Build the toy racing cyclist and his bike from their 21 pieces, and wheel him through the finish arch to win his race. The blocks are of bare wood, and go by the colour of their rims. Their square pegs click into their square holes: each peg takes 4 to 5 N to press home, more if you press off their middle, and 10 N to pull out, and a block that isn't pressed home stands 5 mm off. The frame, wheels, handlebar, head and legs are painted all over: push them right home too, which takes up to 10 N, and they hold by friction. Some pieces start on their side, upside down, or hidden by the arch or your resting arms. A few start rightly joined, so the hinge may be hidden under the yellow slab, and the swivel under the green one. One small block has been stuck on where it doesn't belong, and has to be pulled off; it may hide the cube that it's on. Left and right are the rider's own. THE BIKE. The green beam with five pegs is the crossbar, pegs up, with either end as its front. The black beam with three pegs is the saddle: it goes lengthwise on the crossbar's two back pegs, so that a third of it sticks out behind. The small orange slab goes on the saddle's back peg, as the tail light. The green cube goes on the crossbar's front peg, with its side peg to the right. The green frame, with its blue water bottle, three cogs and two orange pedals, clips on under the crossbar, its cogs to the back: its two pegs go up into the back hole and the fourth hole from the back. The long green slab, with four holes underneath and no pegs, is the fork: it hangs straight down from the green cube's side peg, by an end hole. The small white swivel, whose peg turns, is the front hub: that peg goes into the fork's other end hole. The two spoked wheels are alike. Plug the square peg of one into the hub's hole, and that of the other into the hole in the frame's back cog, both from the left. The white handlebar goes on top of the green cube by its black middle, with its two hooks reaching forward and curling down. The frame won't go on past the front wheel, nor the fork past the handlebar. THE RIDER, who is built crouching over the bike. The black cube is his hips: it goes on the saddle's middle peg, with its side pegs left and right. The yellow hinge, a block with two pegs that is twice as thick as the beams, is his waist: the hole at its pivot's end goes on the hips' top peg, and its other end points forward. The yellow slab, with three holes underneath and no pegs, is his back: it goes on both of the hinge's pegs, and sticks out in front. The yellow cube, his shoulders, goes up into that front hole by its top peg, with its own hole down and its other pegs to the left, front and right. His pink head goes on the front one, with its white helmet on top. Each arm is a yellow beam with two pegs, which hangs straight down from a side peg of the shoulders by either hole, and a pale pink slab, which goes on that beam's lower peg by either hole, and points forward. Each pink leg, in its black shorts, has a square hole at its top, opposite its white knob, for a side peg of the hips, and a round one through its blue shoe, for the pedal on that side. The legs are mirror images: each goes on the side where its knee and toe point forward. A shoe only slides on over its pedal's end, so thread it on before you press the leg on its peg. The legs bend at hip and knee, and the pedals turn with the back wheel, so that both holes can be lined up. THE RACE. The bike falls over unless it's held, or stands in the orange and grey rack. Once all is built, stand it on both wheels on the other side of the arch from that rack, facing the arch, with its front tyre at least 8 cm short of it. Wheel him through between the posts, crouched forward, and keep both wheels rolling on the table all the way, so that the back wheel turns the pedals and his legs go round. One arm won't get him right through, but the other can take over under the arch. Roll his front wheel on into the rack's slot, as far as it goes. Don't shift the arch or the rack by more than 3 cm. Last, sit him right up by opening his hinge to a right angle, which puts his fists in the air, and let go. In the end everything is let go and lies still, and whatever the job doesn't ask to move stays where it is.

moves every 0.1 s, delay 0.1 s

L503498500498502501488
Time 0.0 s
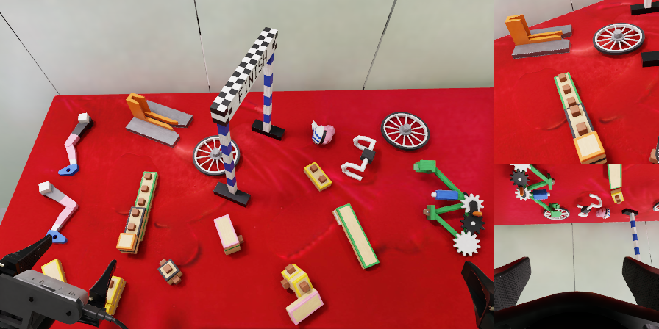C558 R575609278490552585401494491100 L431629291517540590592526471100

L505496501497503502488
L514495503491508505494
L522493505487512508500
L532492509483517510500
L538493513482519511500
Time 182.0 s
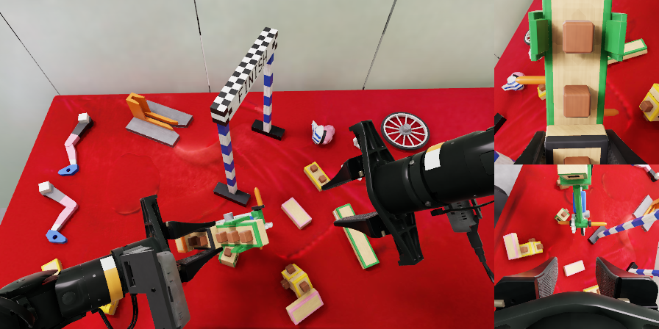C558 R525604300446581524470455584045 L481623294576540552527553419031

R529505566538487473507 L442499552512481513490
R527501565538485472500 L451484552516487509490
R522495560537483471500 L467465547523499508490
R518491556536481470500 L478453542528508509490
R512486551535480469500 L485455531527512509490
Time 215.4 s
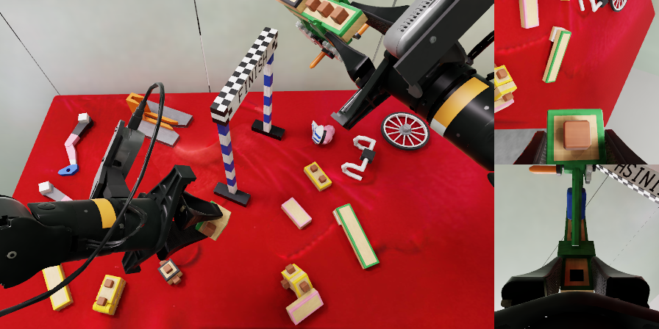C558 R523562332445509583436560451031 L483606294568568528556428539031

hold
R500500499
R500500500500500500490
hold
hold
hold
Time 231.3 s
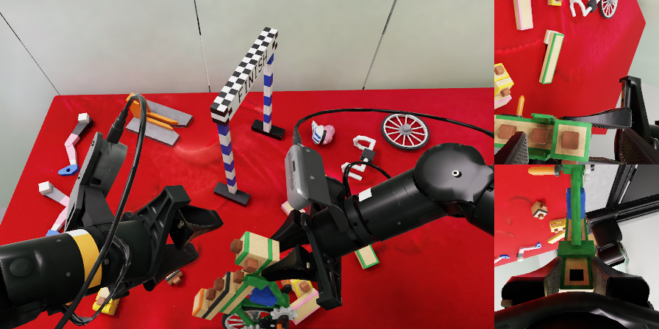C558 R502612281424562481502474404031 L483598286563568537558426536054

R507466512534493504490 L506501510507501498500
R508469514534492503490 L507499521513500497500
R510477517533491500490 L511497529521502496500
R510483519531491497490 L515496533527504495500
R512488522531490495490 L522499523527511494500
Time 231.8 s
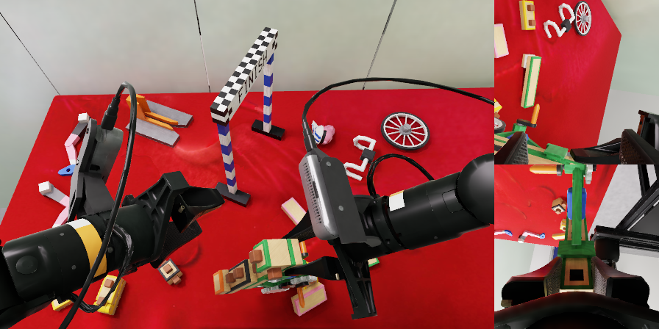C558 R509608281429570494519511402031 L484595295566557549555419521055

R512491524531490494490 L527501511526516493500
R512490525530489493490 L529505496522521492500
R512489525528490493490 L528508486518523492500
R509487523524491495490 L525513474515526494500
R505484521522493498490 L523516465512528495500
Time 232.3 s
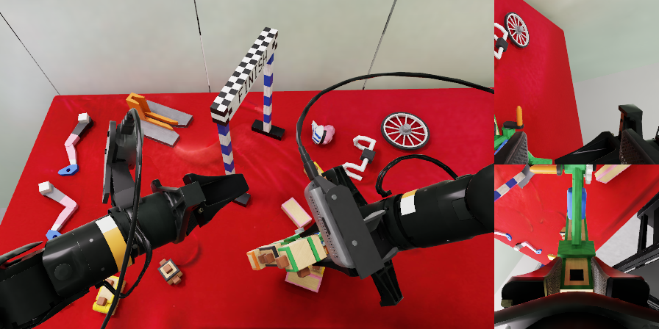C558 R518613286444582507543536417031 L493594298583530547544413477055

R500481518517495501490 L519520461508527498500
R496479517514497503490 L515522461506524500500
R493479514510499505490 L514520471502517501500
R492478513509500507490 L514517481500511501500
R491478512508501507490 L511513490499506500500
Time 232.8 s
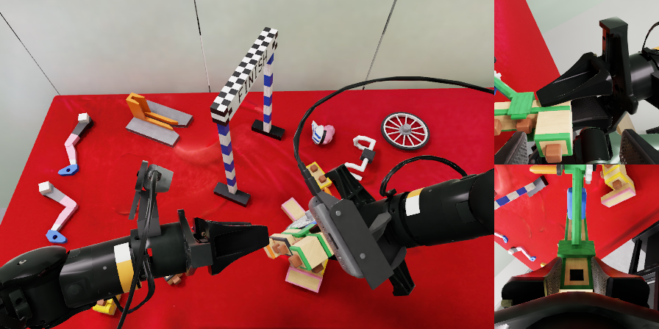C558 R521614288448584511550541424031 L499599287593525525534416457055

R490478512507501507490 L509510494499503500500
R490478512507502507490 L506507495
R490478512507502508490 L504506496497501500500
R490478512507502508490 L503506496497501500500
R490478512507502508490 L502506497497501500500
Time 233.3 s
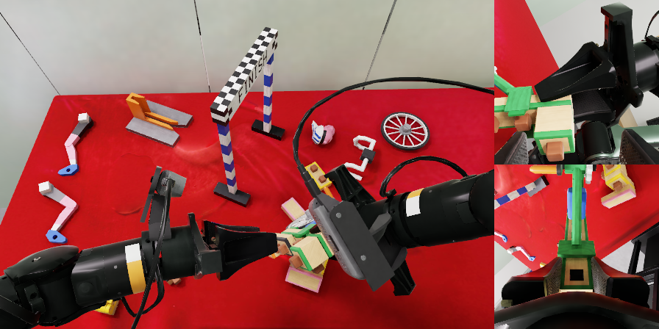C558 R521614288448584512551542425031 L501600286594525523533417455055

R490478512506502508490 L502506496497501500500
R490478512506502508490 L502506496497501500500
R490478511506502508490 L502506496497501500500
R490478511506502508490 L502506497497501500500
R490478511506502507490 L502506497497501500500
R490478511506502508490 L502505496497501500500
R490478511506502508490 L502505496497501500500
R490478511506502507490 L502505496
R490478511506502508490 L502505497
R490478511506502508490 L502505497
R490478512506502508490 L502505497
R490478511506502508490 L502505497
R490478511506502508490 L502505497
R490478511506502508490 L502505497
R490478511506502508490 L502505497
R490478511506502508490 L502505497
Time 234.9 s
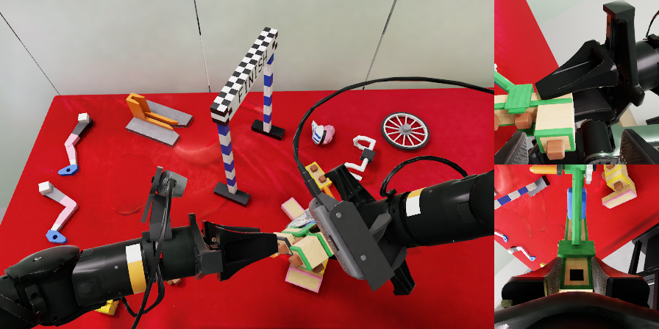C558 R521613289447584512551542425031 L502600286594525522533417455055

R491481510505501506490 L502505497
R494487507504501504490 L502505497
R498494504502501502490 L501504498
R499497502 L500502498
R499498501 L500501499
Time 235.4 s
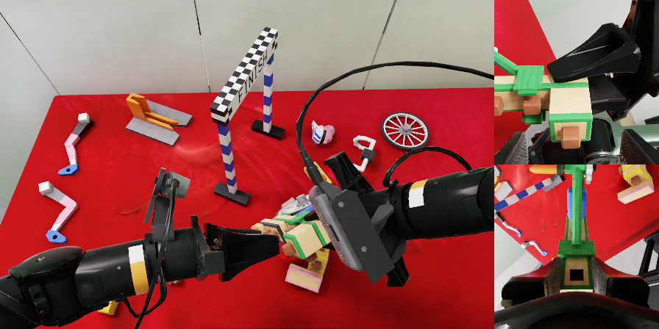C558 R518609291443581516547548426031 L502601285594526522533416457055

R499498501
R499499500 L503502499
R500500499500500500490 L506503499
L512505499499501499500
L517505500498500499500
L521504502
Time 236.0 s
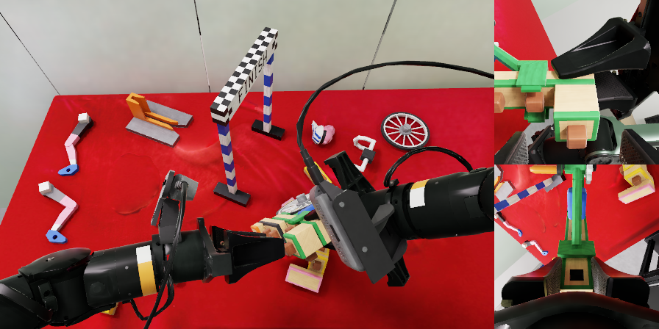C558 R518609291443580516547548426031 L504604285594527521533416458055

L523501503
L518500504
L514499504
L508498502
L504497501
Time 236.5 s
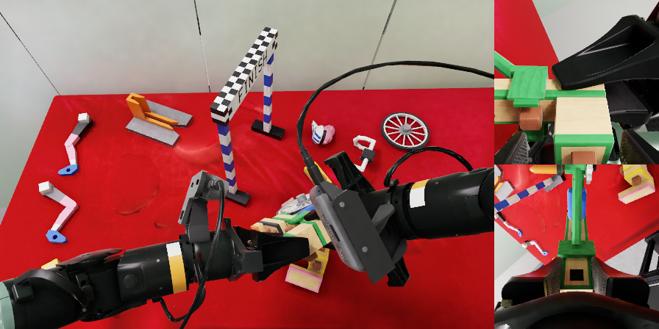C558 R518609291443580516547548426031 L512606286594527520533415459055

L502497501
L502497501
L502496501
L502496501
L501496500
L501497500
L501497500
L501497500
L501497500
L501497500
L501497500
L501497500
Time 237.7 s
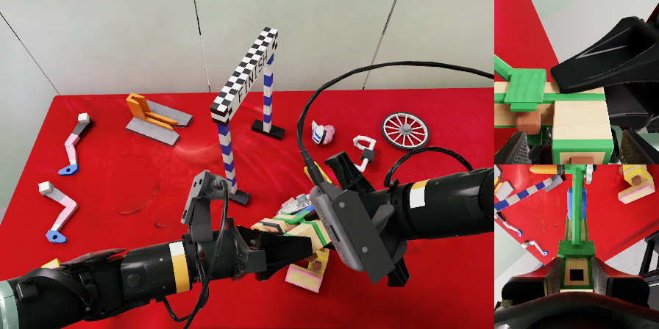C558 R518609291443580516547548426031 L512605286594527521533415459055

L501498500
hold
hold
L500500500500500499460
L500500500500500499460
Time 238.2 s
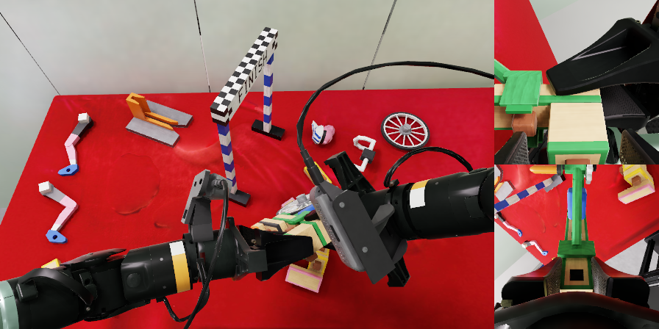C558 R518609291443580516547548426031 L512605286594526521532415458040

L500500500500500500461
L500501500500501500471
L500501500500500500471
L500501500500500500471
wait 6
R500500500500500500519
R500500500500500500519
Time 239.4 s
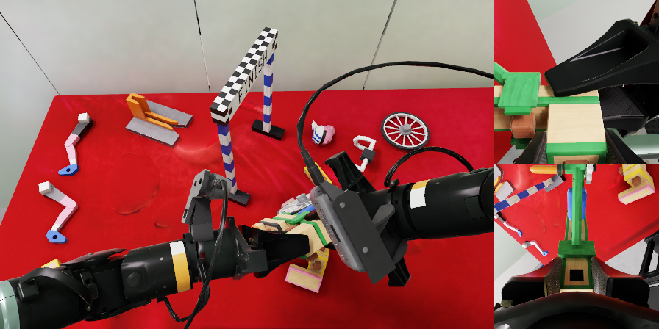C558 R519609291443580517547549426032 L512605286594525521532415458031

R499500500499500500515
L499497500
L500495500
L500495500
R502499499 L500495500
R504496498 L500495500
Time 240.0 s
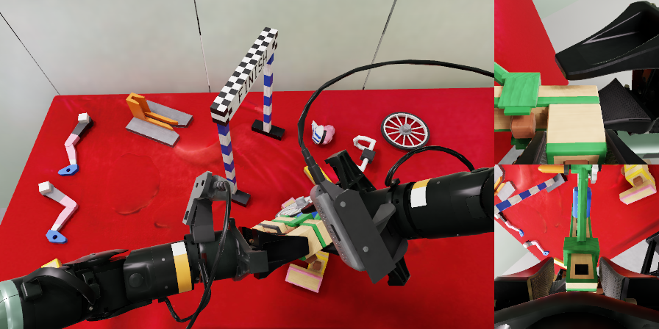C558 R518608291443580517547549427049 L512606286594527521533415459031

R510489495 L500495500
R515483493 L500495500
R518484494497502499500 L497496499
R518489495496505498500 L495498498500500501490
R516505502492511497500 L490502496499499503490
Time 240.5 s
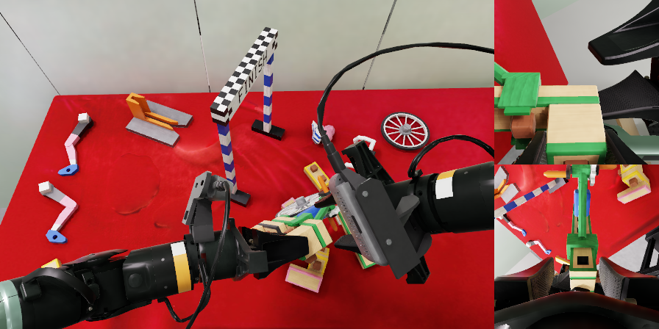C558 R523603291443580517545548425049 L512606286594526521533415459031

R514519508488517496500 L487506495499499506490
R516534514484525495507 L487508496499499506490
R518547518481531494507 L490506497500499505490
R521555519480536493500 L494504497
R523557519480539493500 L497501498
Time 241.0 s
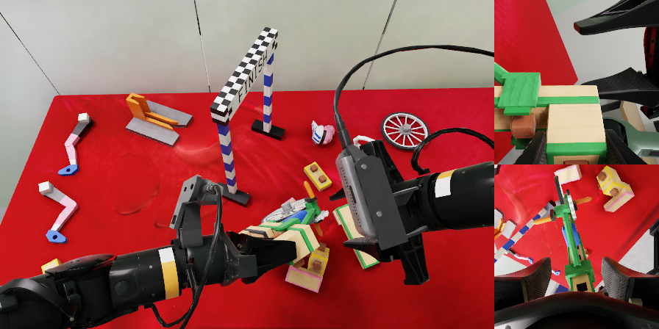C558 R528611294452586518523533408055 L508607285592532522538416461031

R525558516481540493500 L499501498
R526557514483540493500
R527557510484540494500
R528556507486541494500
R528554503488540494500
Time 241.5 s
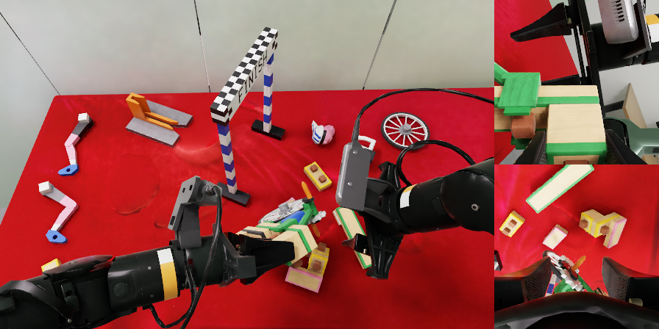C558 R536633300470594517471508405055 L508608285592533523539417461031

R528552500489539494500
R527550496490537495500
R526548493491536496500
R525544490493534497500
R523540488494532497500
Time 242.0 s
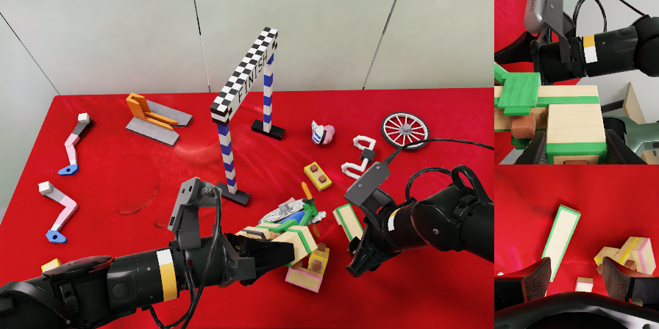C558 R547654299486598515422499437055 L508608285592533522539417460031

R519532488495526498500
R516526488495520498500
R512518490497513498500
R509513492497508498500
R506509494498503498500
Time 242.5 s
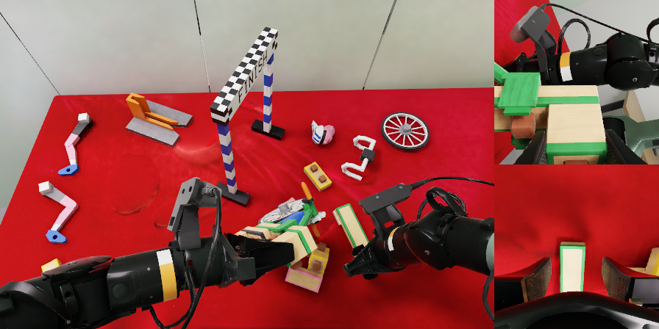C558 R551662296491599514408498461055 L508608285592533522539417460031

R505507495
R505506495
R505505495
R505505494
R505505494
R505505494
R505505494
R505505494
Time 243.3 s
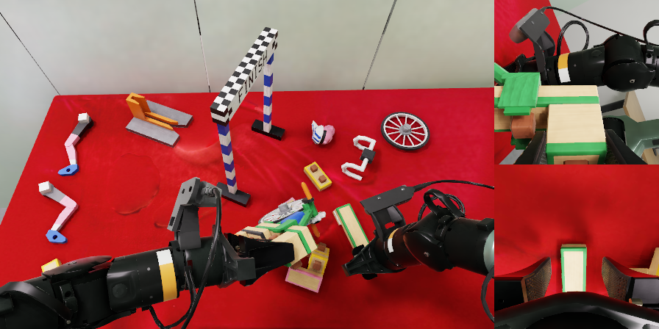C558 R551663296492599514407498463055 L508608285592533522539417460031

R504504496
R502503498
hold
hold
hold
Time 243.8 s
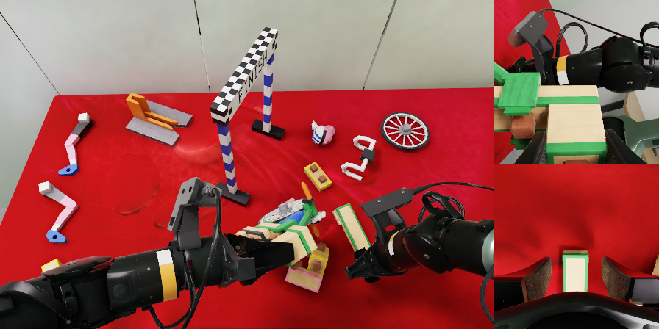C558 R552664295493599513408499462055 L508608285592533522539417460031

hold
R500503500
R500506500
R500512502501499501500
R500517503
R500515503
R499512503
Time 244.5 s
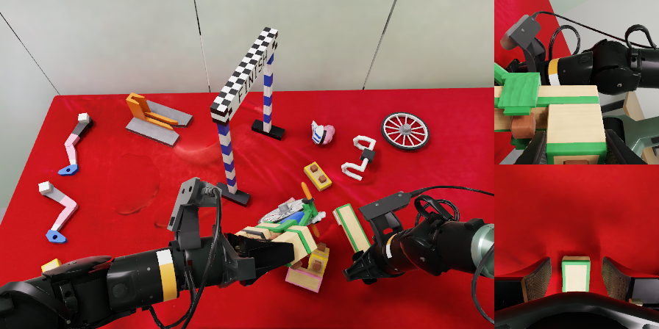C558 R552669296493599513408498461055 L508608285592533522539417460031

R500506502
R500503501
hold
hold
R501500499500500500460
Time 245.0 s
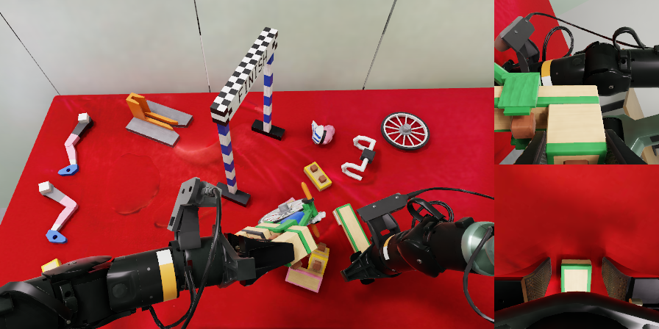C558 R552671296492599514408498461055 L508608285592533522539417460031

R501500499500500500460
R500500500500500500460
R500499500500500500470
R500499500500500500470
R500500500500500500470
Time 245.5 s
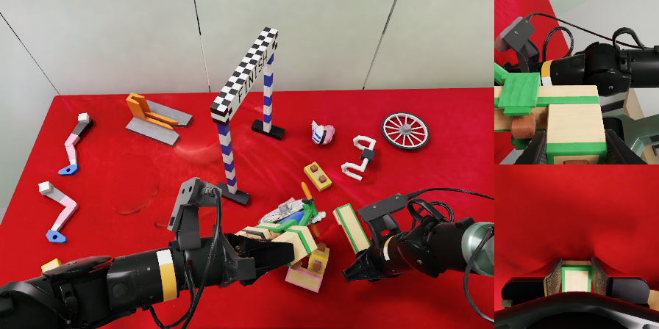C558 R552671296492599514408498461031 L508608285592533522539417460031

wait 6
L500498503499498499490
L500496505498497499490
L498491513496492497490
L496485520493488495490
R500496500 L495479525490485493490
R500493500 L494476526489484492490
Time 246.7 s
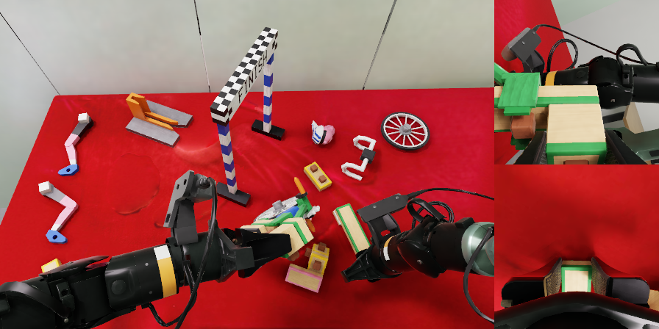C558 R552671296492599514408498461031 L506606288590532528541415467031

R500483499500501500490 L492476525487484493490
R499474500501502501490 L491477523486484493490
R493471502501506504490 L490476519484485493490
R489472503501509507490 L490475515482486493490
R479474504500516512490 L488472511481488494490
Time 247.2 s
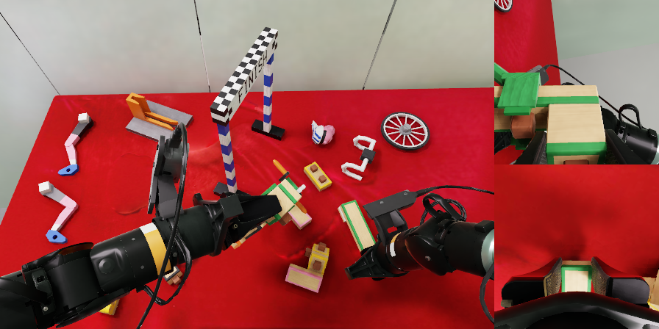C558 R553664295492599514406497466031 L503598296585531542538408491031

R472474504500522516490 L487470507480488494490
R465471504499528521490 L486472503479489493490
R461467504498532525490 L486474500479490492490
R458462504496533528490 L488481497478492492490
R456459503495533529490 L491487495478494492490
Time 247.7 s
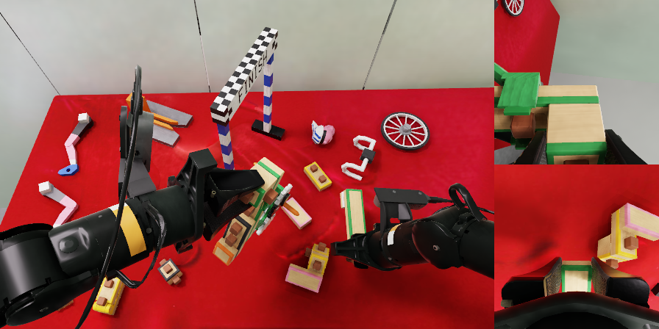C558 R542655296474595518404473500031 L497588297581537545531407519031

R455455501492531530490 L493501498478494494490
R455452500491530532490 L495512501478494497490
R456448499489528533490 L495521504478493499490
R456445498488526534490 L495526505478493499490
R458440496486524535490 L496529505477493499490
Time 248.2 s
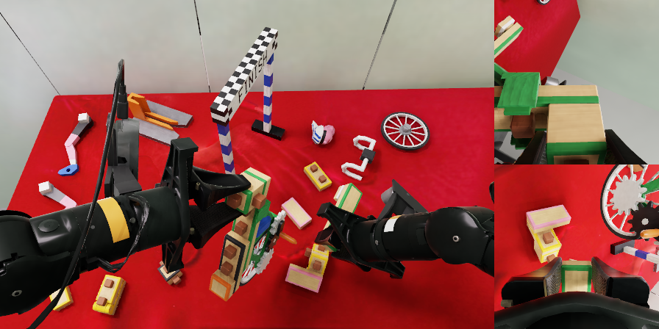C558 R524636296444579525436440548031 L493592296579546540524416549031

R459436494485522536490 L496531504476493499490
R462433491484520536490 L497532502476493498490
R465431490483517536490 L497531501476493497490
R471435489484513533490 L498527501477494496490
R475439488485510530490 L498524500477494496490
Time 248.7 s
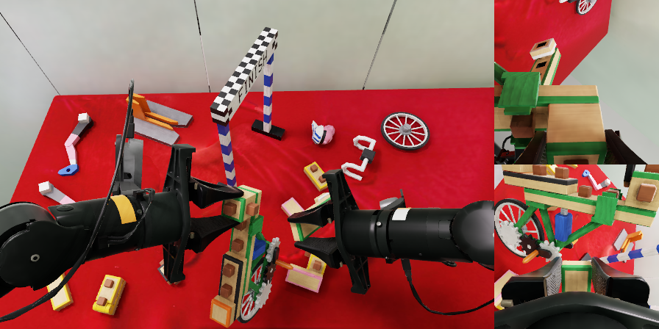C558 R510614294421554530485437576031 L491603297578554533517432571031

R479453491489506523490 L500519499480495496490
R481464493492504518490 L500516498482495496490
R481477497497501512490 L501512498486496497490
R482485501499501508490 L501509498489497497490
R485491504501500504490 L501507498492498498490
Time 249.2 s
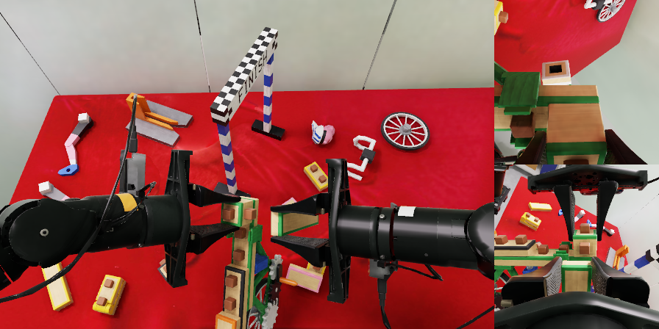C558 R503604292413541529503446584031 L491607297579555528511443582031

R488493504 L501507499493498499490
R492493502 L501506499493498499490
R495491501502499502490 L501506499493498499490
R496491501502499502490 L501506498493498499490
R496491500502499502490 L501506498494498499490
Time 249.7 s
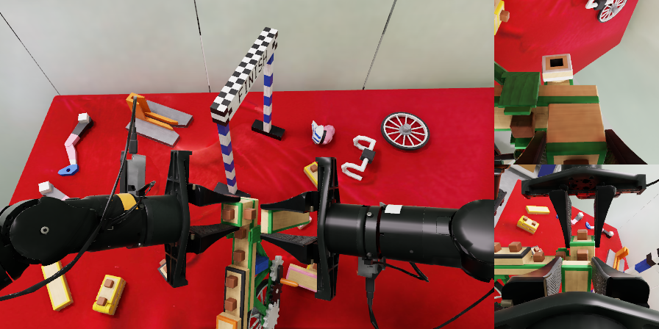C558 R501604292414541530504446584031 L491608297579555528510444582031

R496491500502499502490 L501505498494498499490
R496491500 L501505499494498499490
R496491500 L501505499494498499490
R496491500502499502490 L501505499494498499490
R497493500 L502504499494498499490
R498496500 L502504499494498499490
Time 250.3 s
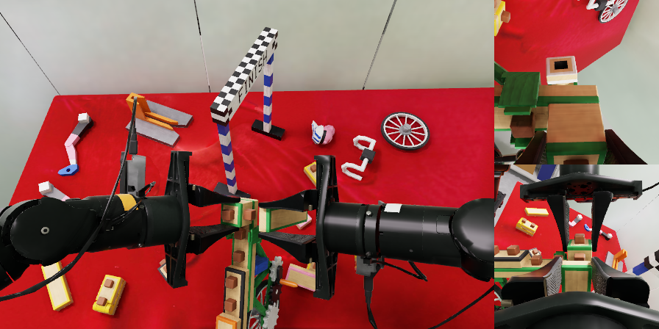C558 R501603292413539530504446584031 L490608297579555528511444582031

R499497500 L502505499494498499490
R499497500 L501504499494498499490
R499497500 L501504499494498499490
R499497500 L501505499494498499490
R499497500 L501505499494498499490
R499498500 L501504499494498499490
L501504499494498499490
L502504499494498499490
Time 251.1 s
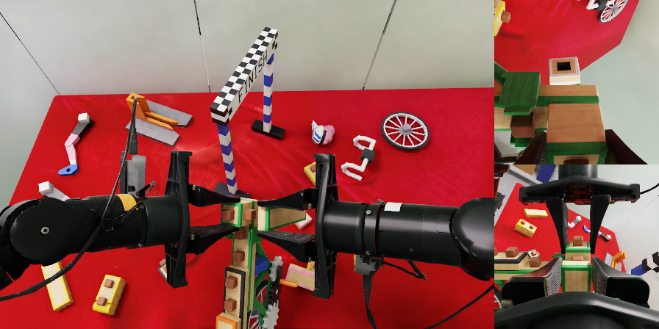C558 R500602293413538530504445583031 L490608297579555527511444582031

L502504499494499499490
L501504499494498499490
L501504499494498499490
L502504499494498499490
L502504499494499499490
L501504499494498499490
L502504499494498499490
L502503499494498499490
L501503499494498499490
L501504499494498499490
L501504499494498499490
L502504499494498499490
L502503499494498499490
L501503499494498499490
L501503500494498499490
L501503500495498499490
L502504499495498499490
L502503499495498499490
L501503500495498499490
L501504500494498499490
R501500500 L501504500494498498490
R501500500499500499490 L502504499494498498490
L502505499494497497490
R502501501498499498490 L502506499493497497490
R502502501498499498490 L502505499493497497490
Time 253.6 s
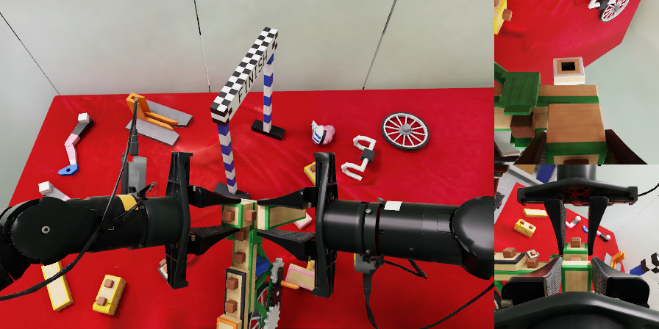C558 R500602293413539530504445583031 L491608297579555527510445583031

R502502499498498498490 L503504500493497497490
R502502499498499498490 L503504500493496497490
R502502499 L502505500494496497490
R502502500 L502505500494496497490
R502502500 L502504500494497498490
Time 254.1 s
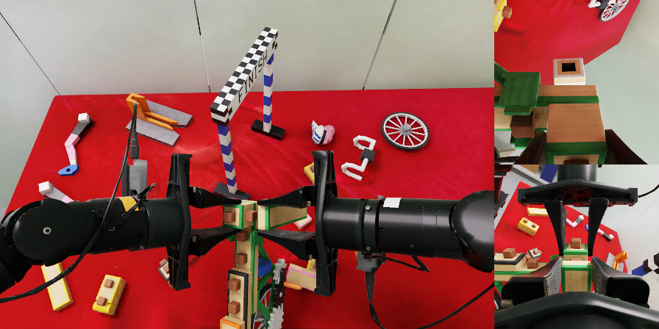C558 R501602293413541528502446584031 L491609297580554527508446584031

R501501500 L502503500494498498490
R501501500 L502503499494498498490
L502503499495498498490
R501502499 L502503499494498498490
R501502499 L501503500494498499490
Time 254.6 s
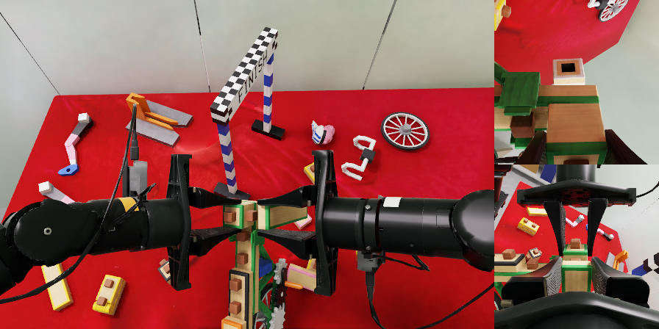C558 R501602293413541528502446584031 L491609297580553528507446584031

R501502499 L501503500494498499490
R501502499 L502503499494498498490
R501502499 L502503499495498499490
R501501499 L502503499495498499490
R501501499 L501503500494498499490
L501503500495498499490
L501503500495498499490
L502503499495498499490
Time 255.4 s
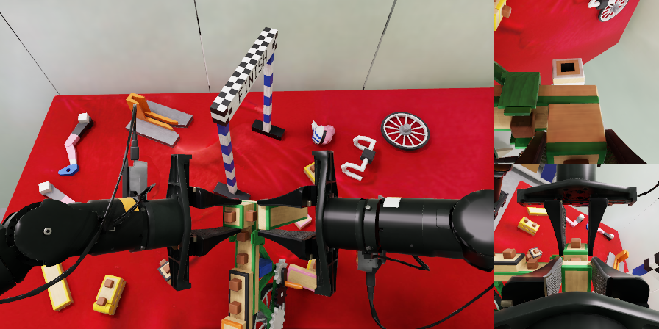C558 R501602293413541528501446584031 L491609297580553528507446584031

L501503500495498499490
L501503500495498498490
L501503500495498498490
L502503499494498499490
L502503499494498499490
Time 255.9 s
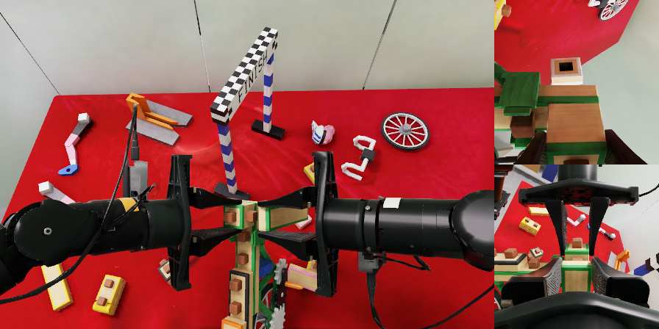C558 R501602293413542527501447585031 L491609297580553527507446584031

L501503500494498499490
L501503500495498499490
L501503500495498499490
L502503500495498499490
L501503500495498499490
L501503500495498499490
R498500498503499502490 L501502500497499499490
R495500496506499504490 L500501500500500500490
R495501497506499503490
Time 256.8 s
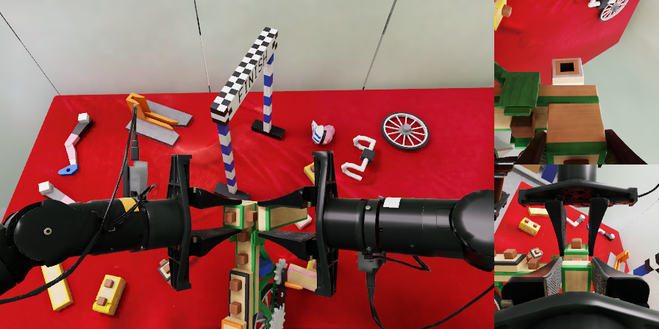C558 R500602292413541527501446584031 L491609297580553527507446584031

R496502499504500502490
R497502501 L501501499497499499490
R496504501 L501501499496499499490
R496506501 L501501499497499499490
R497507502 L501501499497499499490
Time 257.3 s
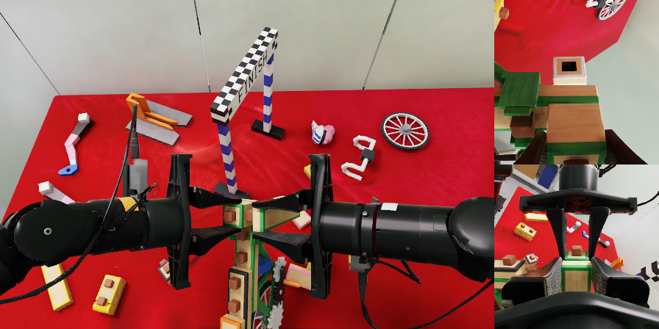C558 R499601292411536528502442582031 L491609297580553528508444583031

R497507502 L501501499497499499490
R497507501 L501501499497499499490
R498506501 L501501499497499499490
R499505501 L500501499497499499490
R499505501 L500501499497499499490
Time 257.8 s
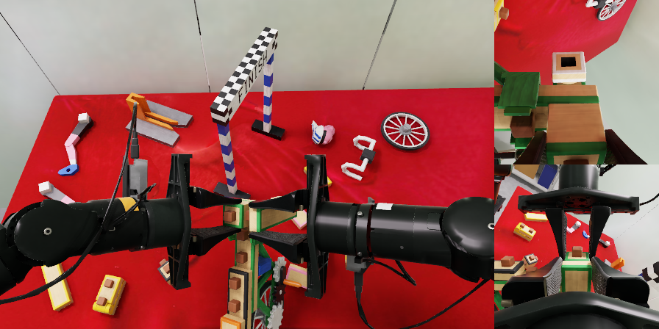C558 R498602292411536528503442582031 L491609297580553528508444583031

R499505501 L500501499497499499490
R499505501
R499505501
R499505500
R499505500 L500502499
R500505500
R500505501
R500505501
R500505501
